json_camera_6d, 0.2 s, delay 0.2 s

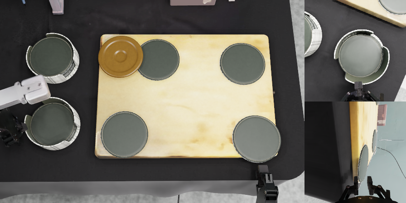R 231 153 820, 1 -80 60, -1 -60 -80, 19. L -287 58 855, 26 18 95, 40 87 -28, 0. Camera 873, -2 -29 -96
{"right": {"position": [0.231, 0.153, 0.820], "rotation": [-1.000, 0.000, 0.013, -0.010, -0.604, -0.797], "gripper": 0.019}, "left": {"position": [-0.287, 0.058, 0.855], "rotation": [0.878, -0.454, -0.150, 0.404, 0.872, -0.278], "gripper": 0.000}}

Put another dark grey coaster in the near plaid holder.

{"right": {"position": [0.233, 0.146, 0.833], "rotation": [-1.000, 0.005, 0.015, -0.015, -0.607, -0.795], "gripper": 0.020}, "left": {"position": [-0.287, 0.058, 0.855], "rotation": [0.879, -0.453, -0.150, 0.402, 0.872, -0.277], "gripper": 0.000}}
